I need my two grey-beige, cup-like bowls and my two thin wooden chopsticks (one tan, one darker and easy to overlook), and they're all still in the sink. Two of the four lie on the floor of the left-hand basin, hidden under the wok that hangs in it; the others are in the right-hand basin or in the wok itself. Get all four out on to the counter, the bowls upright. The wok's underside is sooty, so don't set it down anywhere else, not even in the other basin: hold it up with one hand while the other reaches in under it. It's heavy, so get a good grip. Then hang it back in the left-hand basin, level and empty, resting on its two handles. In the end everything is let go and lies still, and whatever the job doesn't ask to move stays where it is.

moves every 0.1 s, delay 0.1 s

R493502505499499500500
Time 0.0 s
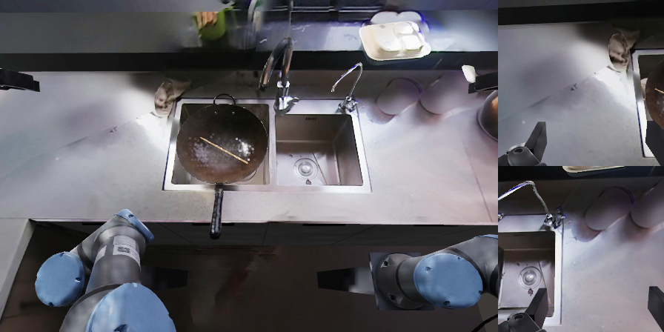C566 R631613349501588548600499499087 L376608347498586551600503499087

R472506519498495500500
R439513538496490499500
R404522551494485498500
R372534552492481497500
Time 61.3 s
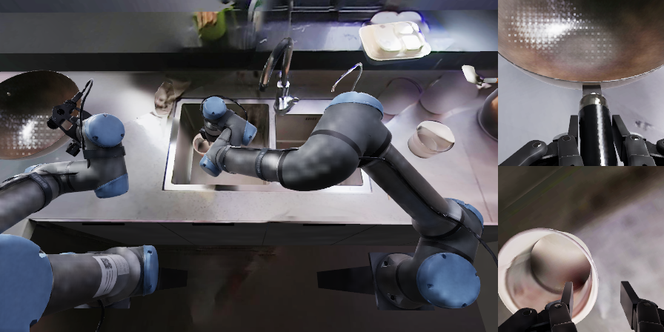C566 R461752386488599507586514451045 L366674353431565532542500591033

R500509501
R498506501
R499507501
R499509501
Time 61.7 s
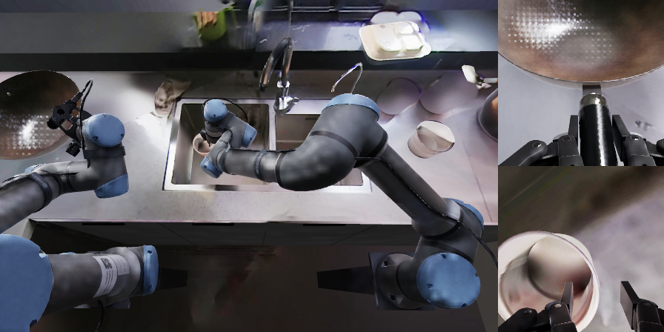C566 R461755386488599507586514451045 L366674353431565532542500591033

R498508501
R498507501
R498506501
R499505501
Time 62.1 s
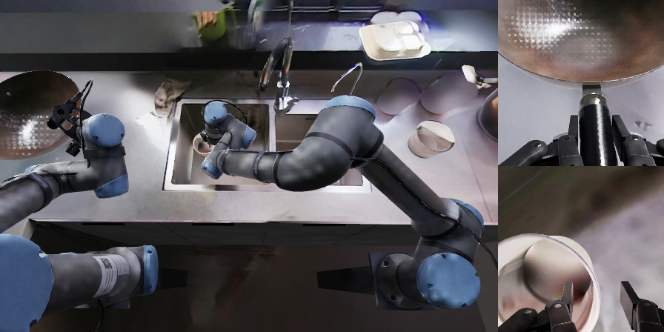C566 R461758386488599507586514451045 L366674353431565532542500591033

R499503501
R499502501499500500460
R499500500499500500460
R499500500500500500460
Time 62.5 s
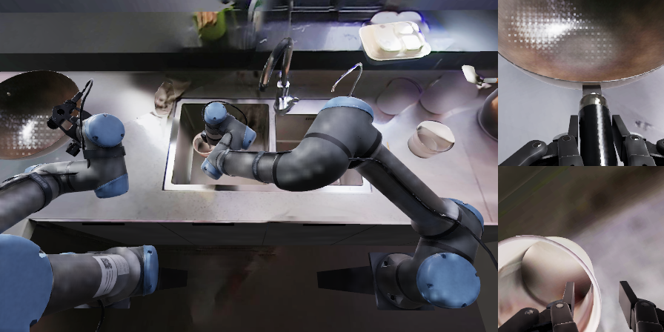C566 R460760386488599507586514451034 L366674353431565532542500591033

R500499500500500500473
R500499500500500500489
R500499499500500500493
R500499500500500500493
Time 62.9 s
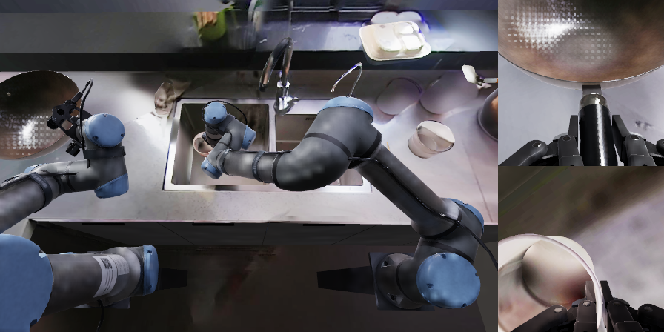C566 R460760386488599506586514451007 L366674353431565532542500591033

R500499500500500500493
hold
hold
hold
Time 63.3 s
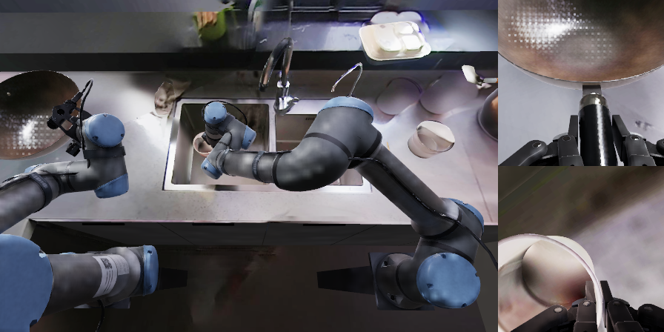C566 R460760386488599506586514451007 L366674353431565532542500591033

hold
R500494500
R500488500
R500483501
R499488501
R499495501
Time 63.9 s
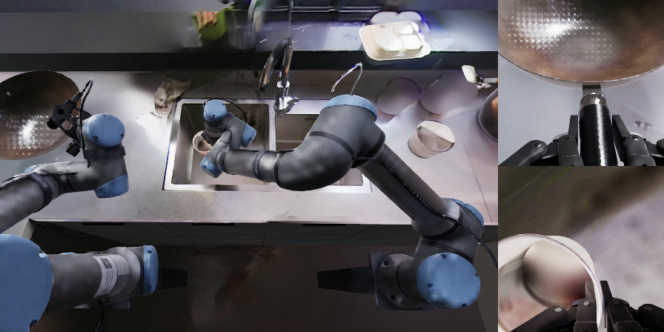C566 R460756386488599506586514451007 L366674353431565532542500591033

R500499500
hold
R501496497
R504485489
R510471477
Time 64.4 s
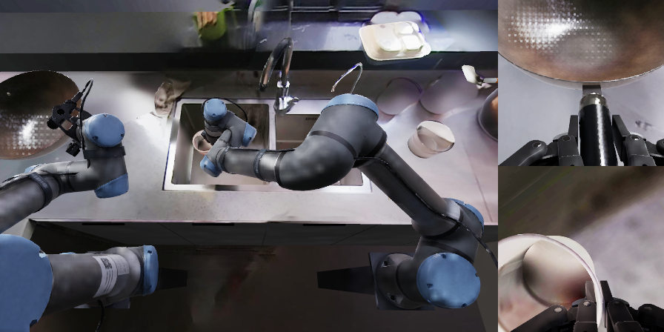C566 R461755386488599506586514451007 L366674353431565532542500591033

R518457464
R526450456
R535446449
R541448446
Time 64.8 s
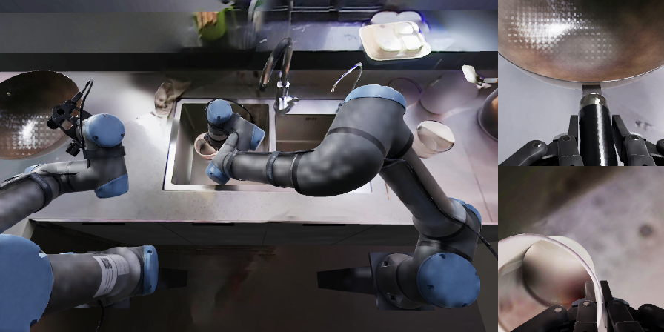C566 R468740372488599506586514451007 L366674353431565532542500591033

R547452445
R548459449
R545467456
R537476466
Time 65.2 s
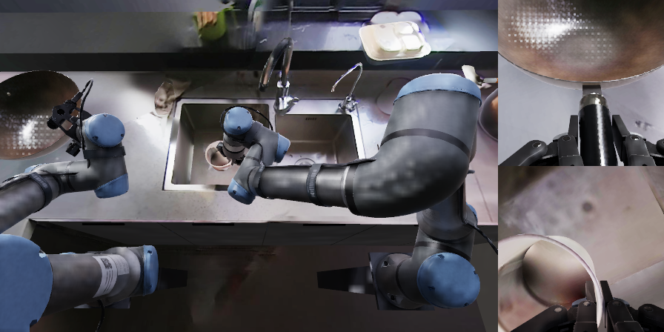C566 R484723353488599506586514451007 L366674353431565532542500591033

R524486479
R511494491
R502499498
hold
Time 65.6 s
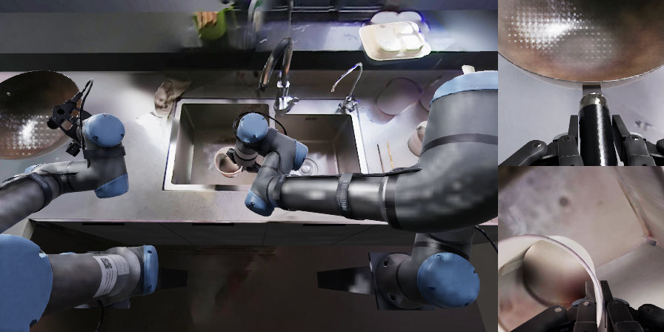C566 R492718345488599506586514451007 L366674353431565532542500591033

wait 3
R505497503
R519487510500503500493
R541472521500506500493
R564459530500510500493
R585449534500513500493
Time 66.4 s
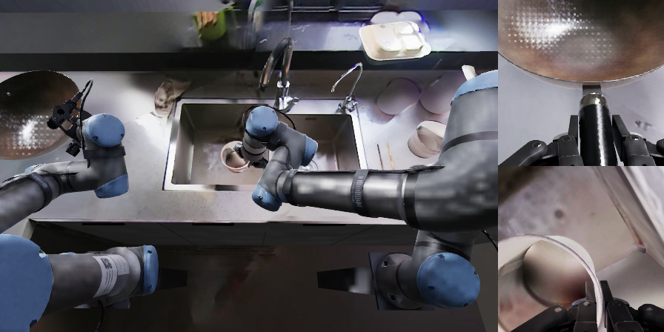C566 R502712350488599507583514447007 L366674353431565532542500591033

R605444531500516500493
R621443524500518500493
R634446512500519500493
R640451497500520500493
